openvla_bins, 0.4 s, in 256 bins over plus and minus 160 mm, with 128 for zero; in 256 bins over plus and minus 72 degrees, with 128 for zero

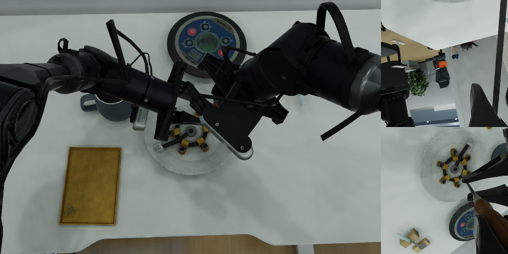R 57 -42 657, -25 16 95, -81 -57 -12, 21. L 25 -24 761, 85 31 42, 24 -95 21, 29. Camera 863, 2 -41 -91

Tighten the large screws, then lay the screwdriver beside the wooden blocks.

128 129 130 128 128 128 25 119 125 124 128 128 128 76
